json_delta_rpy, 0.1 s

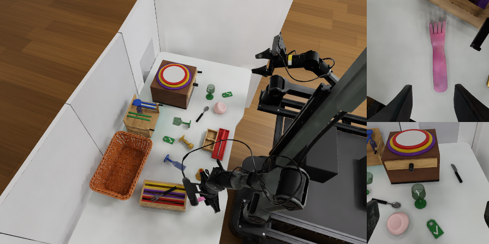R 123 -315 282, 91 -1 -42, -3 -100 -6, 100. L 192 291 81, 7 2 -100, 59 -80 3, 41. Camera 206 568 1107, 15 -50 -85, -96 -29 0

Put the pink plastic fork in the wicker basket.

{"left": {"position": {"x": 1.0, "y": -0.9, "z": -2.6}, "rotation": {"roll": -0.3, "pitch": 0.4, "yaw": 0.7}, "grip": 0.40}}
